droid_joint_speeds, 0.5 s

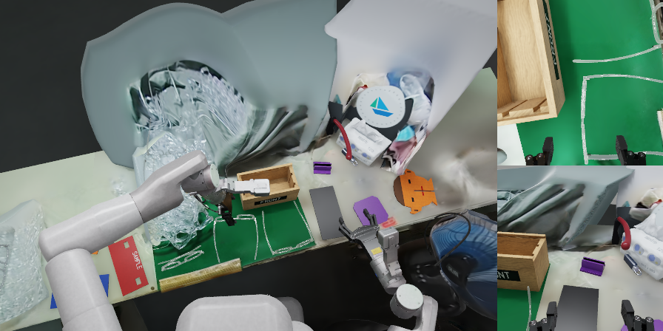R joints -38 9 31 -123 16 12 36, 363 -333 150, 94 25 -25, 26 -96 3, 70. L joints -90 27 100 -88 -42 52 -50, 428 23 110, 1 -27 -96, -100 -1 -1, 70. Camera 73 -12 1133, 44 -2 -90, -6 -100 -1

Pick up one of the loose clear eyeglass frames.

[0.00, 0.00, 0.00, 0.00, 0.00, 0.00, 0.00, 0.00, 0.07, -0.04, 0.01, 0.04, 0.01, -0.01, 0.07, 0.43]
